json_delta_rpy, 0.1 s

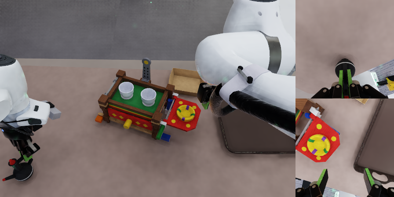R 448 -251 189, 1 0 -100, 36 -93 0, 78. L 301 335 87, -21 15 -97, -54 -84 -1, 10. Camera 12 -52 743, 63 2 -78, 3 -100 0

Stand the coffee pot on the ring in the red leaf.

{"right": {"position": {"x": -1.9, "y": -11.7, "z": 4.6}, "rotation": {"roll": 0.2, "pitch": 0.1, "yaw": -0.7}, "grip": 0.88}, "left": {"grip": 0.00}}
